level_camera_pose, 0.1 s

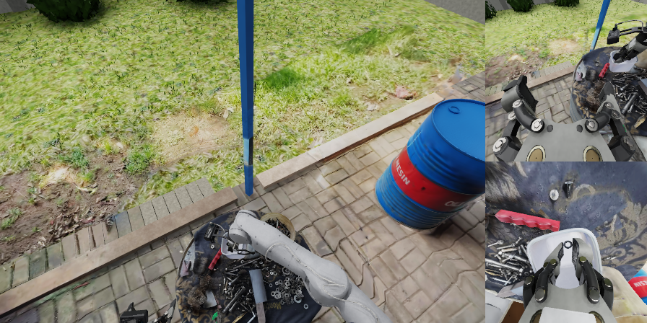R -48 1073 373, -22 97 8, 32 0 95, 15. L -286 922 136, -10 28 96, 99 0 10, 121. Camera 1115, 0 79 61, 100 0 0
R488768343478597508532500595015 L428730284490528596599500510121

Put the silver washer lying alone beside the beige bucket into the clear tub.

R487768343477597508531500595012
